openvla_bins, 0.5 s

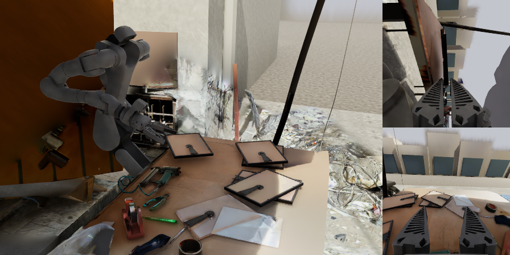R -99 41 1635, 87 45 -20, -35 28 -89, 119. L -147 51 2162, 72 26 -65, 1 -93 -36, 21. Camera 842, 0 -94 -34

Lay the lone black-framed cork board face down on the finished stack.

128 128 128 128 128 128 252 158 104 84 125 140 129 0
